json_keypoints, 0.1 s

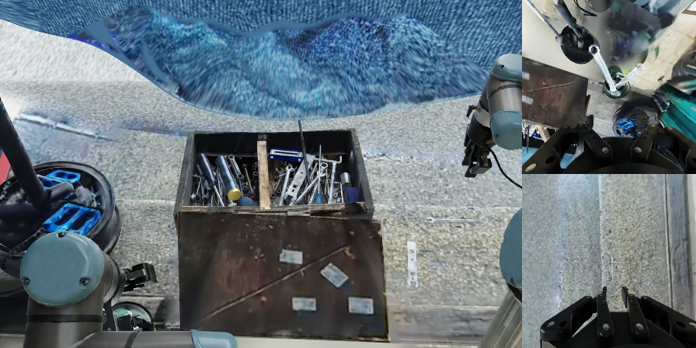R 548 -487 227, 6 -6 -100, -92 38 -8, 34. L 368 368 401, 45 -1 -89, 1 100 0, 88. Camera -93 263 1097, 65 -21 -73, -31 -95 0
{"right": {"points": [540.9, -479.6, 346.6, 572.8, -496.9, 229.1, 522.9, -476.6, 225.0]}, "left": {"points": [313.1, 368.7, 508.0, 368.1, 421.6, 400.9, 367.1, 314.0, 401.3]}}

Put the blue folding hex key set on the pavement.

{"right": {"points": [541.8, -431.7, 451.1, 577.7, -457.0, 336.3, 529.2, -435.5, 328.9]}}
